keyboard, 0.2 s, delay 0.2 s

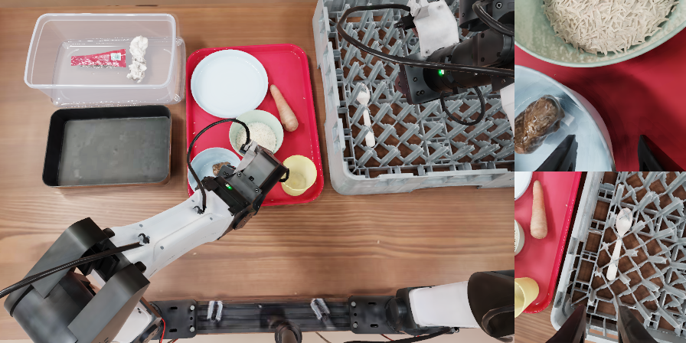R 238 499 307, -12 91 39, 95 0 30, 20. L -37 749 212, -3 88 47, 89 24 -38, 39. Camera 783, 0 95 30, 100 0 0

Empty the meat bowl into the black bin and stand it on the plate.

L> x39
